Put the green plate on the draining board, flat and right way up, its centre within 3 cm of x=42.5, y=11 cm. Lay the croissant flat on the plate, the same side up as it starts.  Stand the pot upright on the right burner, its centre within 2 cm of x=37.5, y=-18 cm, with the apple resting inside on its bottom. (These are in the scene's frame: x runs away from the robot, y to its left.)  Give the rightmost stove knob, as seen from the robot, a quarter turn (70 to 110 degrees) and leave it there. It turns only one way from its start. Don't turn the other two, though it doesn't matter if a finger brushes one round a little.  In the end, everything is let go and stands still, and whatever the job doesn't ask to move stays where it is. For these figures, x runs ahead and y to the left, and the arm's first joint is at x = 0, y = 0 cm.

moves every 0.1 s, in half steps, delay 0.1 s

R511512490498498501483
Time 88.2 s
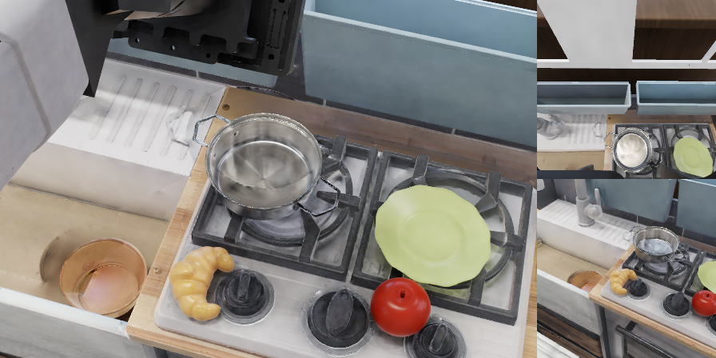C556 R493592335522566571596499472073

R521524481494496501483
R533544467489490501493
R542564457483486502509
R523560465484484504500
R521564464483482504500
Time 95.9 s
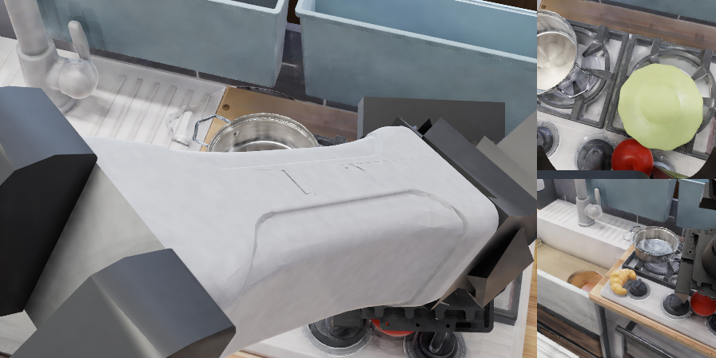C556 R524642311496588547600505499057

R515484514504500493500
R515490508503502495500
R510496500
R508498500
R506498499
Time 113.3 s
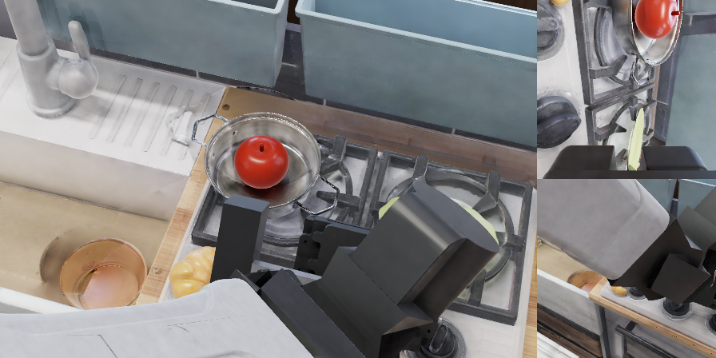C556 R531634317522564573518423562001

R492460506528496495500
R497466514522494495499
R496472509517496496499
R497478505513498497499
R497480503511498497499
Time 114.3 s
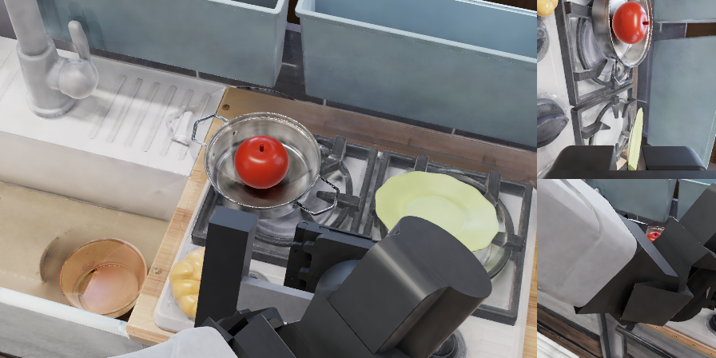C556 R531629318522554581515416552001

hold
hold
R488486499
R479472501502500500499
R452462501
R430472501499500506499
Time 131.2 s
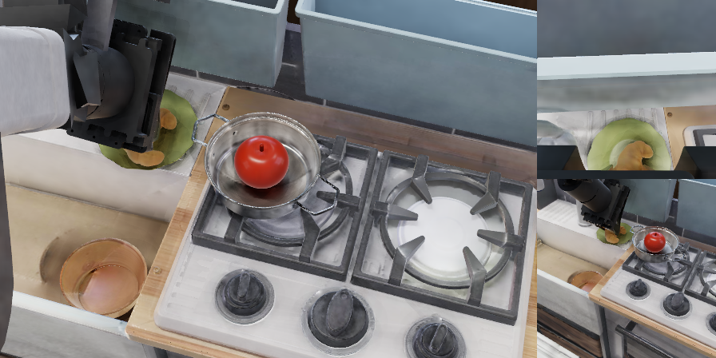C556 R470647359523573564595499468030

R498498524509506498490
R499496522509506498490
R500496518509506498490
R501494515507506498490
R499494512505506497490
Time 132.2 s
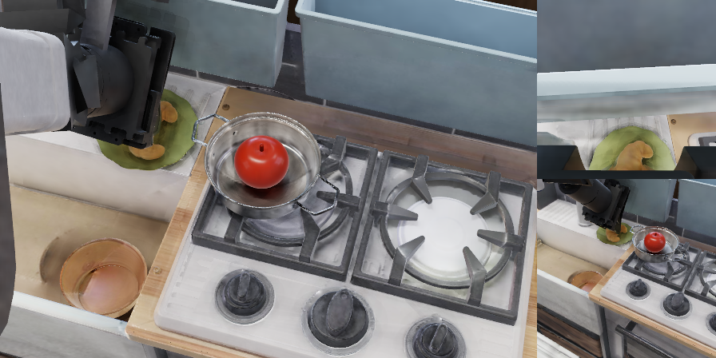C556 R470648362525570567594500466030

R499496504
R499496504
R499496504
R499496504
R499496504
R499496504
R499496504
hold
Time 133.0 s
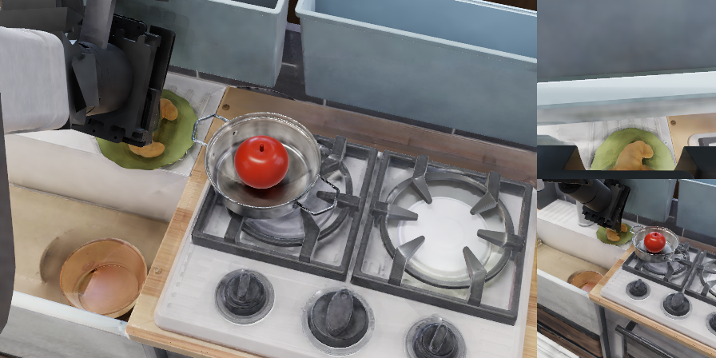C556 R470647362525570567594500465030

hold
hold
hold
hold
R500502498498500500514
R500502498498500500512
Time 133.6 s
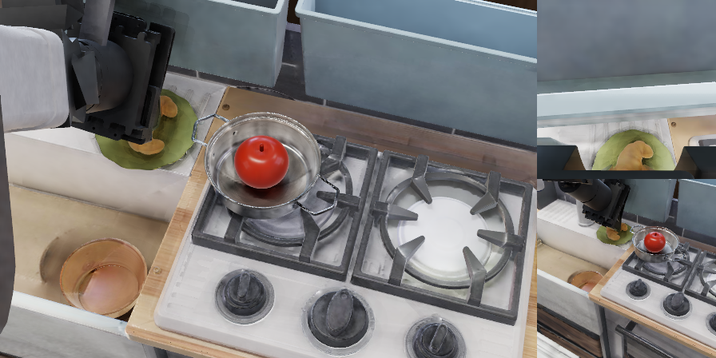C556 R469647363525570567594500465038

R500502498498500500510
R501502496
R499504496
R499504496
R501504496
R499492494
R500478492
R501458486493490496500
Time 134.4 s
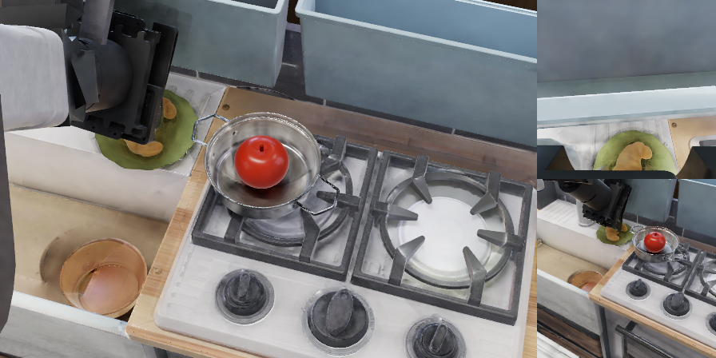C556 R469647363525570567594500465040

R503438478487480495500
R513414462482468491500
R521400449478458490500
R539402427472454489500
R550416407466450489500
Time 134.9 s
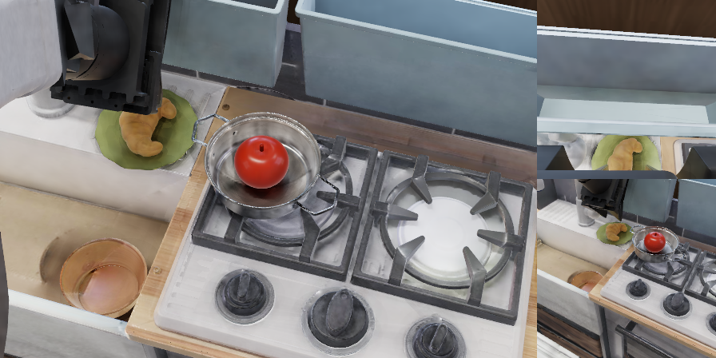C556 R473633359520574564597491479040

R549448401463450491500
R540472407465454493500
R526488420468458494500
R511492441478466499500
R507492454484468498500
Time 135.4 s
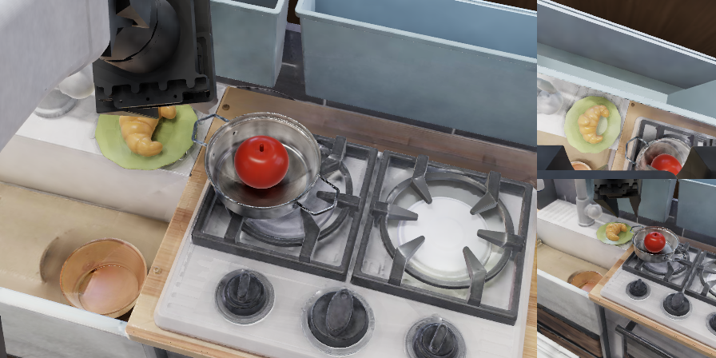C556 R483628346513585552599483503040

R508492467490472500500
R511492474492474500500
R510492476494478501500
R507494479494480501500
R502494482496484501500
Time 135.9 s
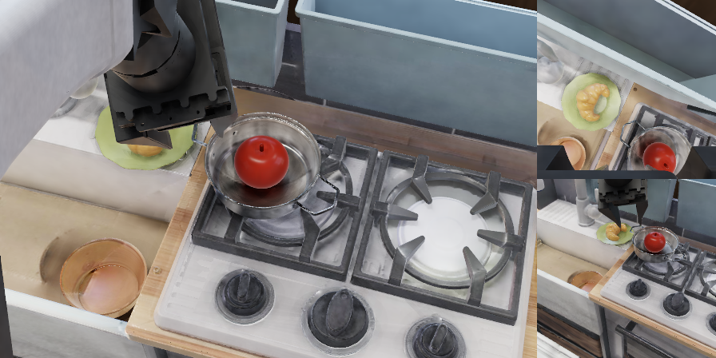C556 R485629343508588547597482517040

R501498486496484501500
R500504490496484501500
R500506490495486503500
R499506489495490503500
R499506489495492505500
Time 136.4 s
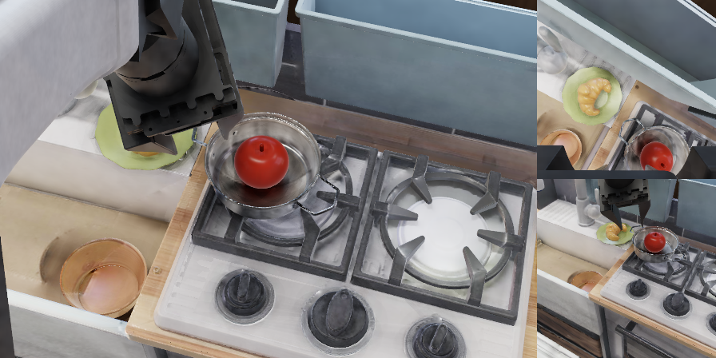C556 R486629342507588546595480523040

R497506489495494505500
R497506489495496505500
R496504491497496505500
R498502493
R497502495
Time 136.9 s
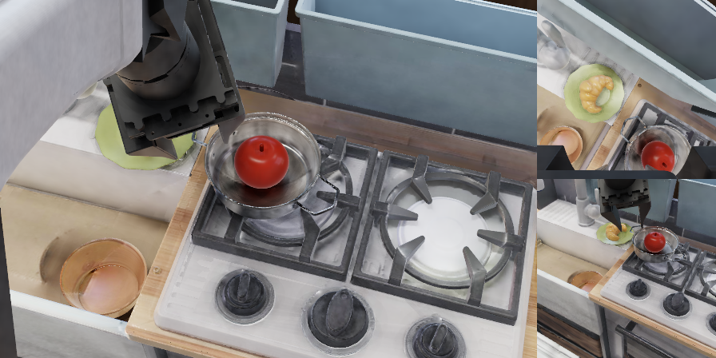C556 R486630341505589545595482525040

hold
hold
hold
hold
R504512499500500500481
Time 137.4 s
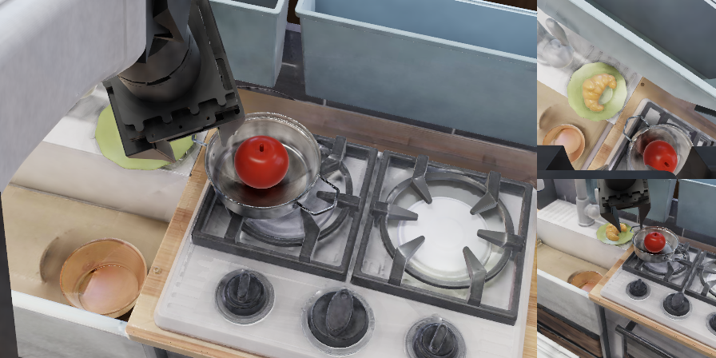C556 R485630341504590544595483526040

R506524499500500500481
R508536500500500500491
R508544502500500498509
R505542503
R506534510
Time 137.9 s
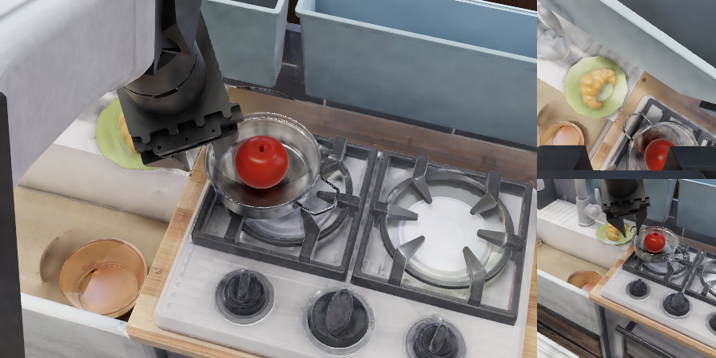C556 R486635340503591542595484526022

R507528514507500498500
R507526514507502498500
R508522510
R506524510
R508524508
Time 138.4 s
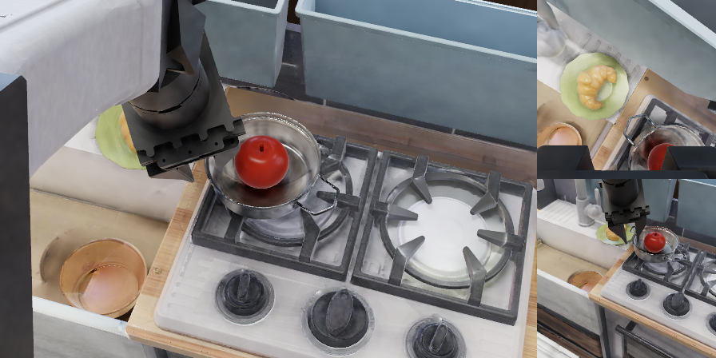C556 R487637340504590543595484526022

R506524508
R505518505
R504514507
R504510507
R503512505
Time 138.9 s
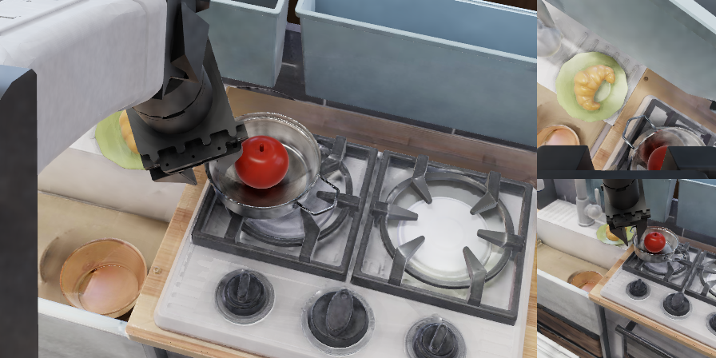C556 R487639341504590543595484526022

R503512505
R503510503
R503506505
R503502505
hold
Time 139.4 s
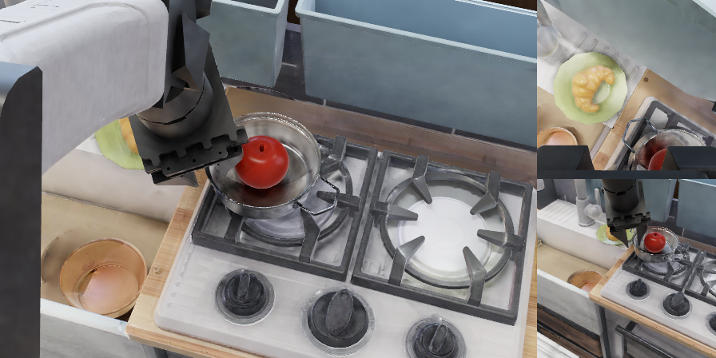C556 R487640341504589545595483525022

hold
R501500496
R501500496
R501500496
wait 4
R499500498500500502478
R499500498500500502478
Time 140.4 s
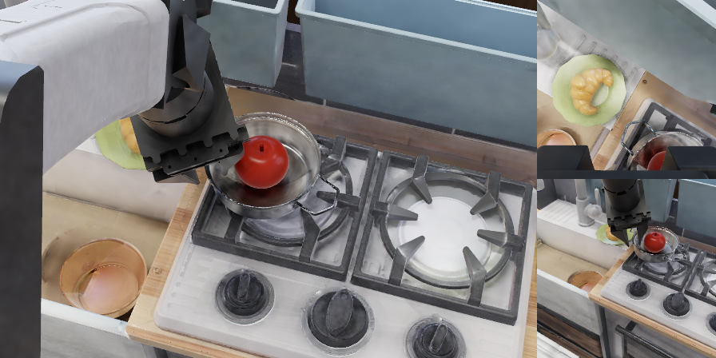C556 R487640342504589545595483525009

R499500498498500501491
hold
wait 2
R499486498
R499472498
R508448494500502500497
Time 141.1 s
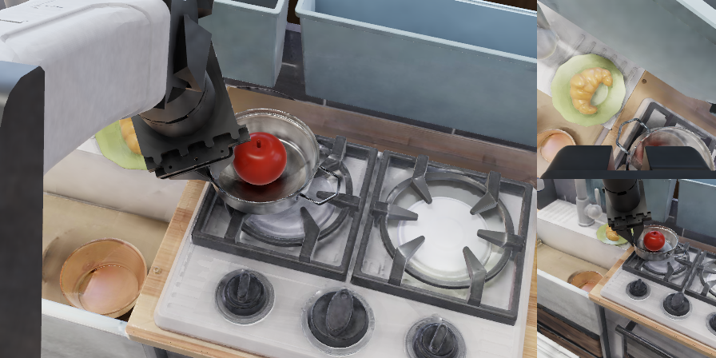C556 R487640341504590544595483525003

R519426497502506500497
R544420496506508499497
R565418494511508499497
R578424486511506497497
R554440491509500496497
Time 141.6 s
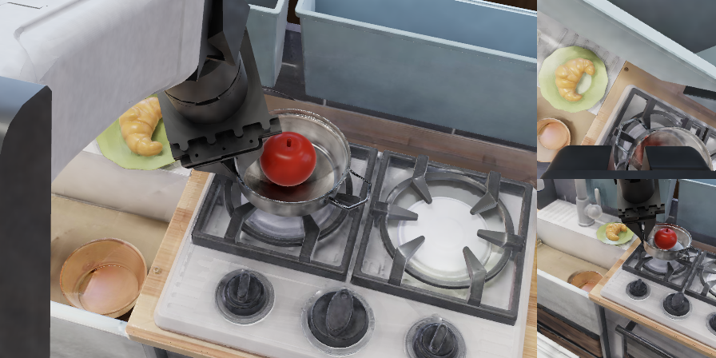C556 R497633337507591540597485518003

R552450496511498497497
R560456498511500497497
R573456497513502497497
R565458504514502495497
R562474507511498497497
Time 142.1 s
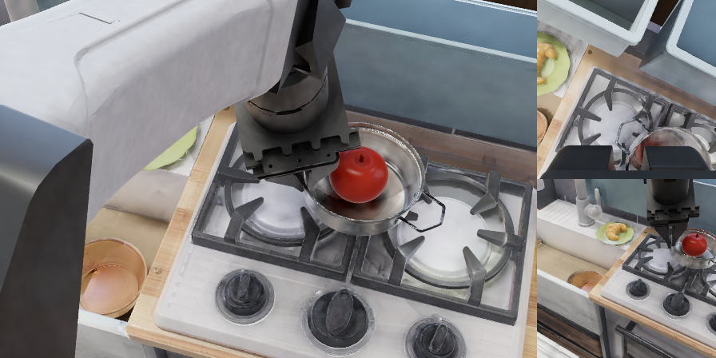C556 R512630332510591540598484510003

R564488508509496498497
R570498509509498498497
R562496507509498498497
R548502514510498494497
R535504525512496493497
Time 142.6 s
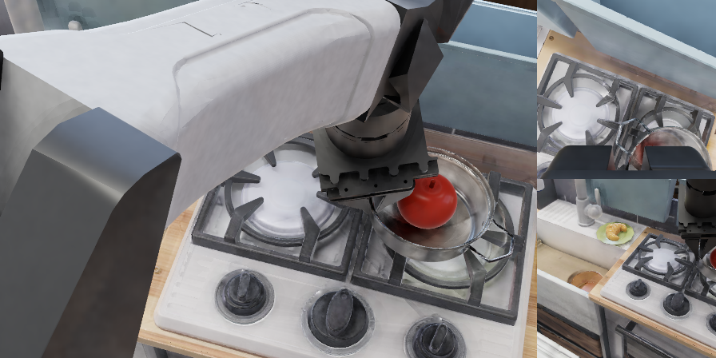C556 R522634328509592538599487508003

R532506530514496493497
R529506532514496493497
R524508527514498493497
R518508525512496493497
R513510524512496495497
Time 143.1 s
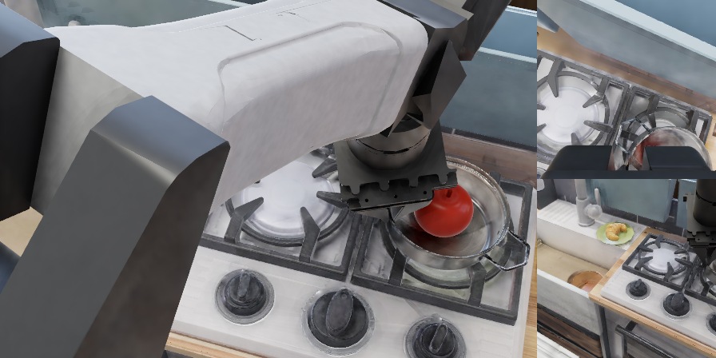C556 R524637329510592539599486507003

R511510523512496495497
R511512523512496495497
R511512523510496494497
R513510524510496494497
R511504521510496494497
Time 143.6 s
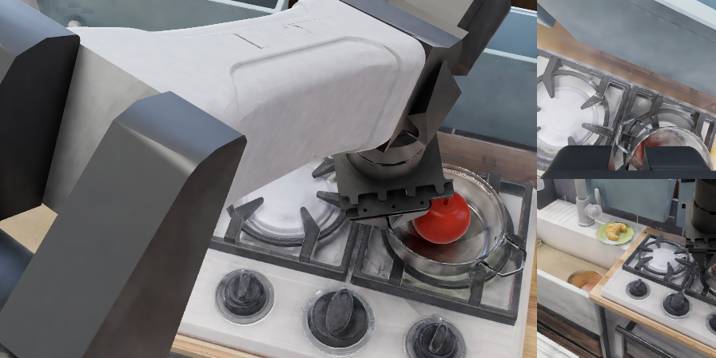C556 R525639329510591540599486507003

R508502518510496494497
R506500516507496496497
R506500516507498496497
R506498516507498496497
R505498514507498498497
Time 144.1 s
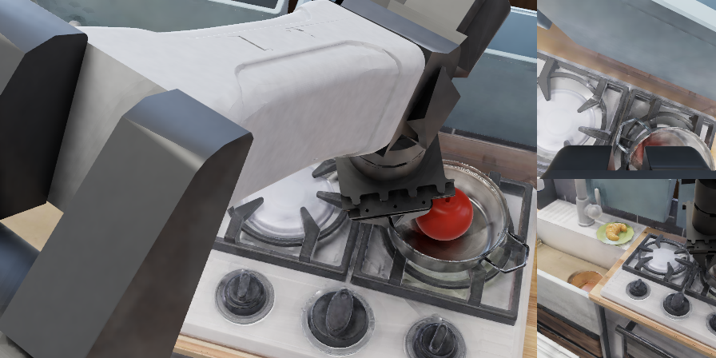C556 R525640330511590541598484507003

R503498511505498497497
R502498509
R502498507
R501498504
hold
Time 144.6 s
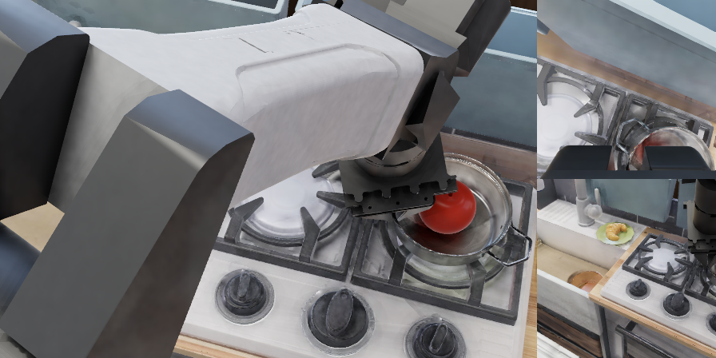C556 R526640331512589543598483508003

hold
hold
R500498500500500500519
R500498500500500500519
R500498500500500500517
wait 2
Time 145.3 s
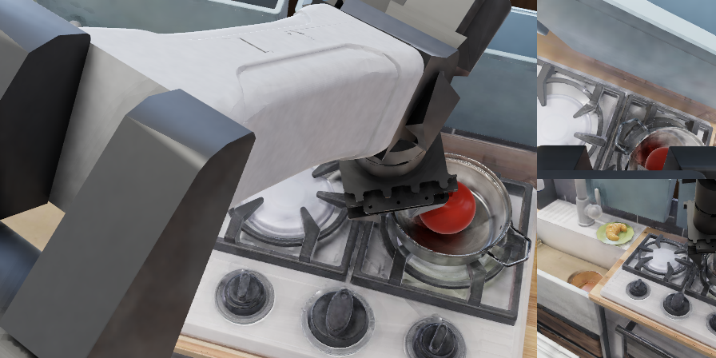C556 R526640332512589543598483508022

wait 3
R498488500
R496476499
R494458492497510503500
R494438484496518507500
R501438455493532513500
R509446424488542516500
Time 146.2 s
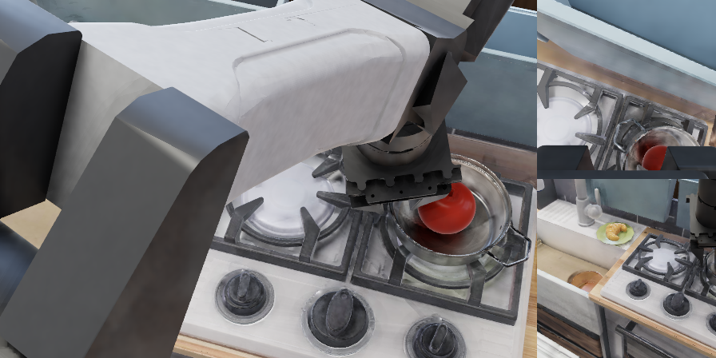C556 R526635332512590543599485504022

R513468398485550519500
R517484389483552520500
R509488416486540515500
R506500425486538513500
R507508432487536511500
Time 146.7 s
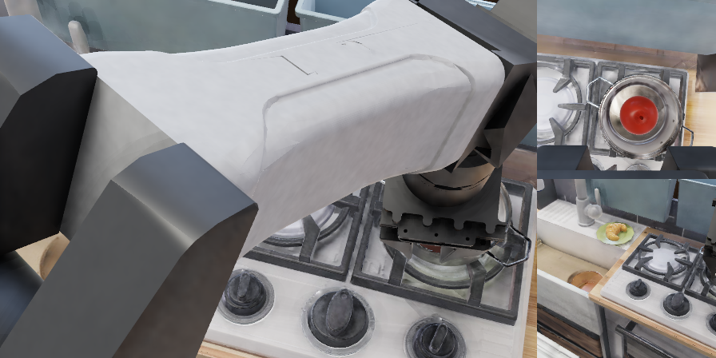C556 R531634317511594534598496479022

R506512434487534511500
R506524435485536513500
R498532442484534515500
R494538449482532514500
R490536456483526512500
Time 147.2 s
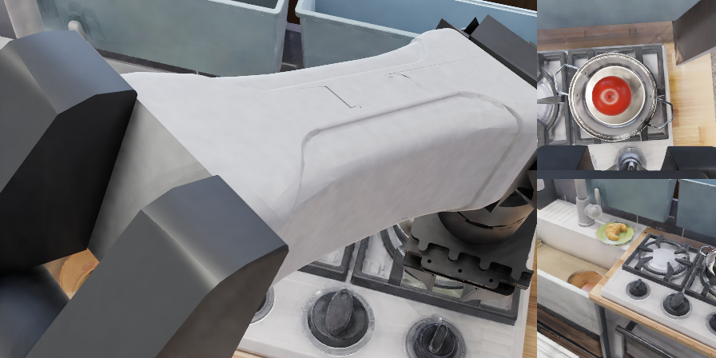C556 R534636311512595530593500463022

R490532465485520511500
R491528471486514507500
R492530473488512505500
R494528474489510503500
R497528479489510501500
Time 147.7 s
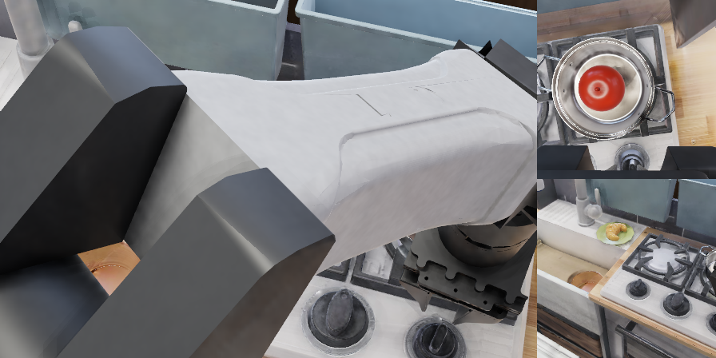C556 R532641309508596526591503458022

R504528483492510500500
R506524485492508498500
R506520485492508498500
R506514485492508498500
R504512484492508498500
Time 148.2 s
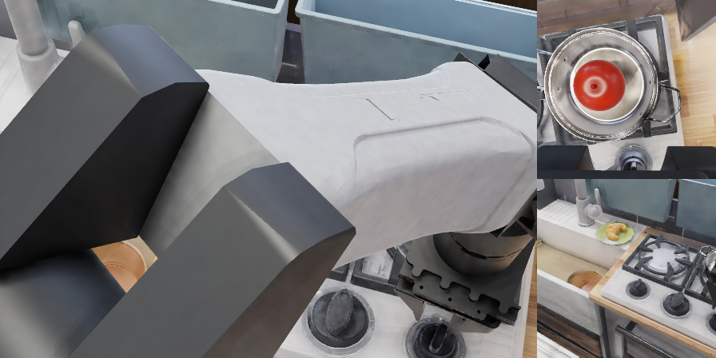C556 R532643309508596525590503458022

R504512484492508498500
R504512484492508498500
R501510486494506499500
R502506490496504499500
R501502494
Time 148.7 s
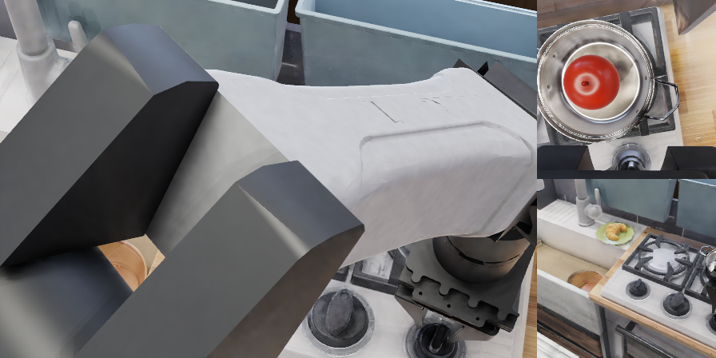C556 R533644307510597522589502455022

hold
hold
hold
hold
R500500500500500500478
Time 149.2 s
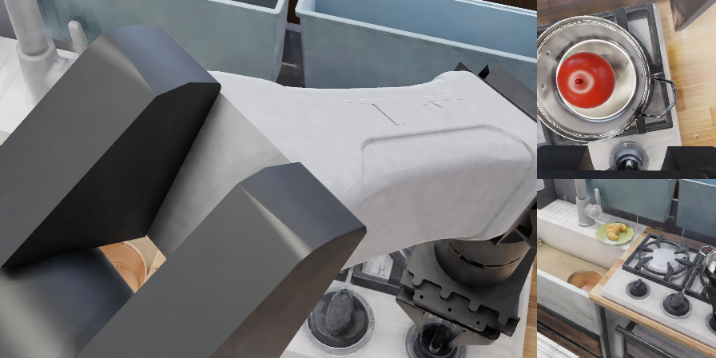C556 R533644307510597522589501454022

R500500500500500500478
R498500501501500502492
R496500501501498502494
R498500501501498502494
R498500501501498502494
R499500498501516502494
R501500496501532502494
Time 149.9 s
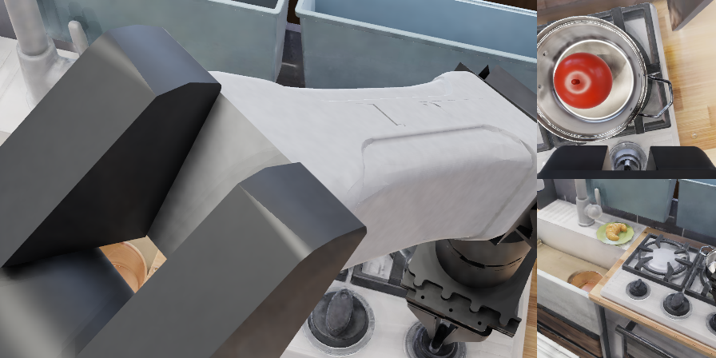C556 R533644306511597521587501452006

R501500496500546502494
R499500498500554500494
R499500498498558500494
R499500498498562500494
R499500498498562500494
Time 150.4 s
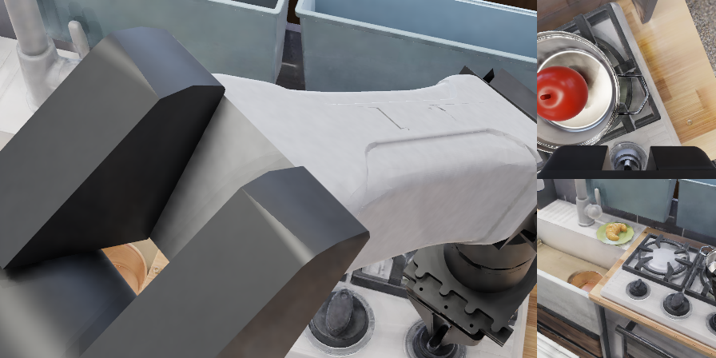C556 R533644306516597518571502430006

R499500498498562500494
R499500498498562500494
R497500497498562500494
R497500497498564500494
R497500497498564500494
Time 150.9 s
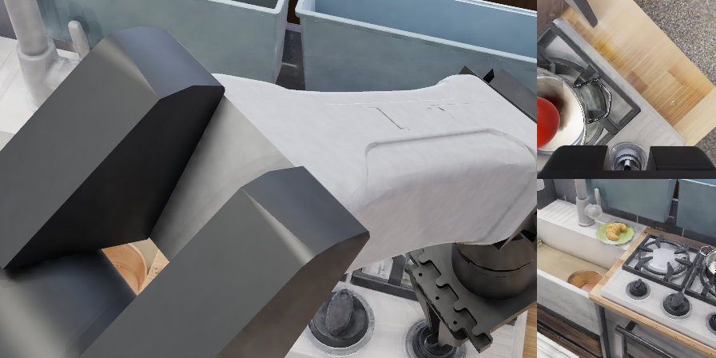C556 R534644306521597510539501408006

R496500499498562500494
R496500499498562500494
R496500499498562500494
R497500497498562501494
R497500497498564501494
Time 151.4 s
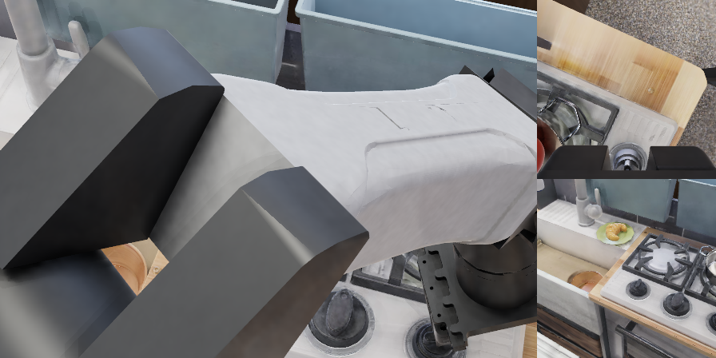C556 R534644306524597503507501400006

R496500499496564501494
R494500499495562503494
R496500499495562503494
R497500497496562501494
R496500499496562501494
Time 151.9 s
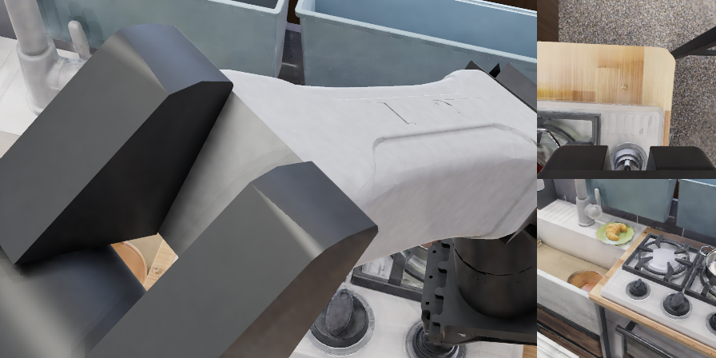C556 R534644306523597493471501404006

R496500499496546501494
R496500499496528501494
R496500499496514501494
R496498499496508501494
R496498499496506501494
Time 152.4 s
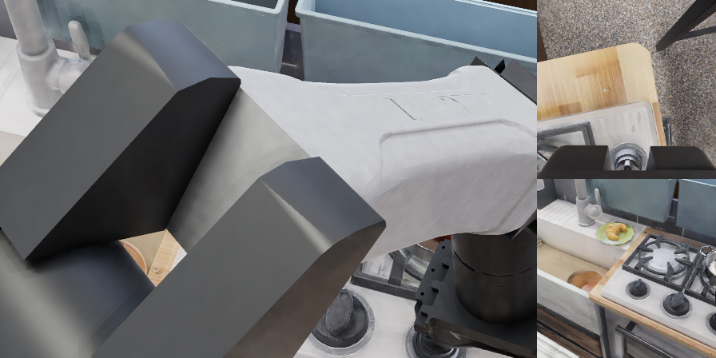C556 R534644305522597489454501411006

hold
hold
hold
hold
hold
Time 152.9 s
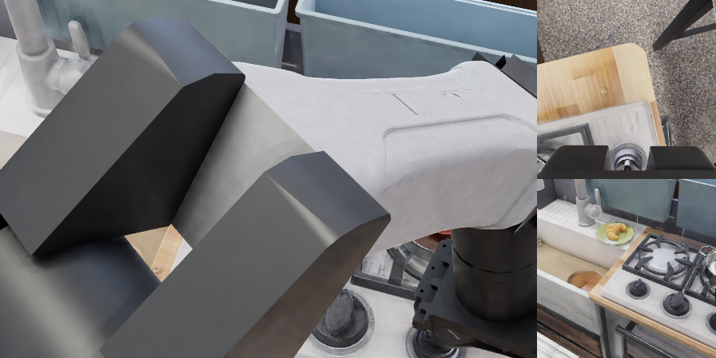C556 R534644305522597487451499413006

hold
hold
R498498500500498502540
R498498501500498502540
R498490500500498502540
R506480508505498497540
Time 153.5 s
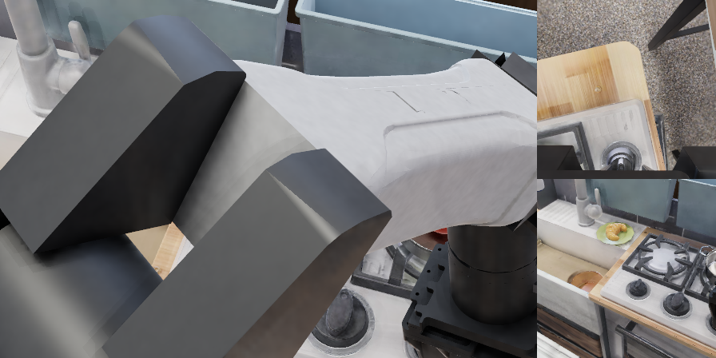C556 R532644304519597485452496412052

R506456501505500497522
R503436495505500497512
R498404475505500497500
R492376457507500496500
R491382454508498494500
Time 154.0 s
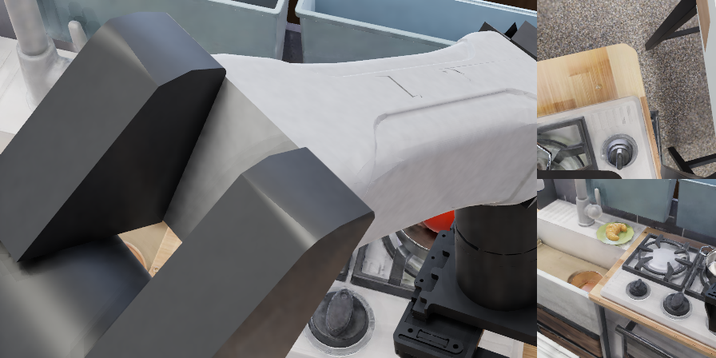C556 R532635303519597484452495412074

R492402459507498496500
R490444475
R491472485
R496482493
R501482496507498498500
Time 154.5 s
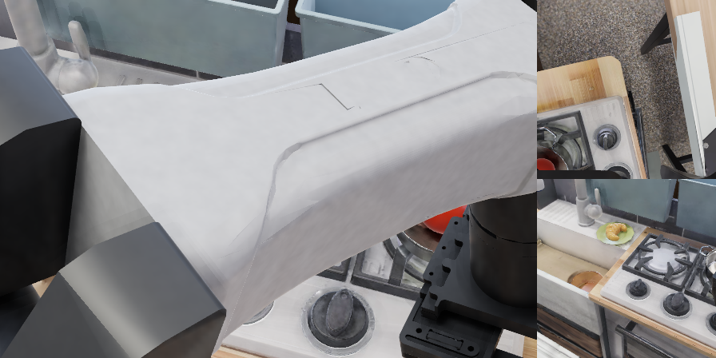C556 R531625298519597484452495412074

R504482499507500496500
R504482501507500496500
R503484503507500496500
R501490504505500497500
R501496504
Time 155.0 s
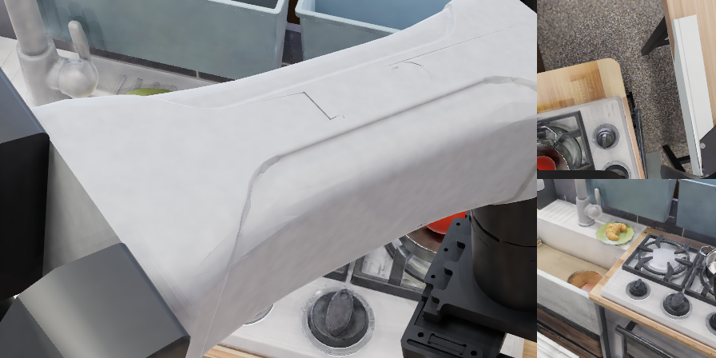C556 R531623297521597486453497412074

R501500504
R503502503
R503502503
R503502503
hold
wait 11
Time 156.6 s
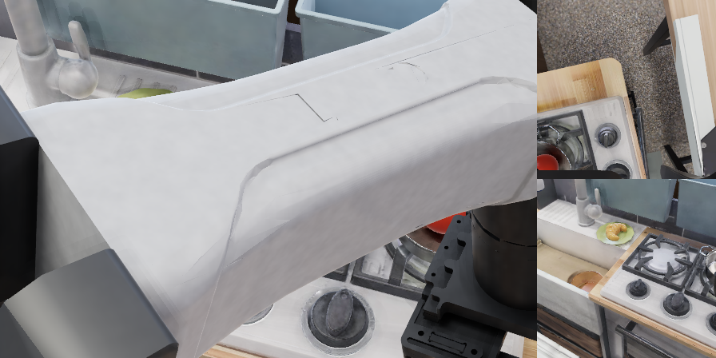C556 R531623297521597487453498412074

hold
hold
hold
hold
hold
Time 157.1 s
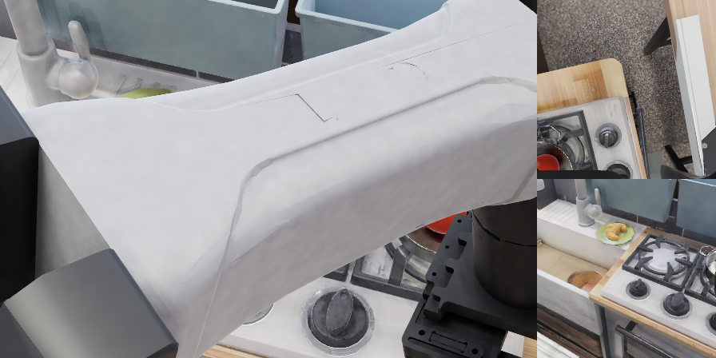C556 R531623297521597487453498412074

done
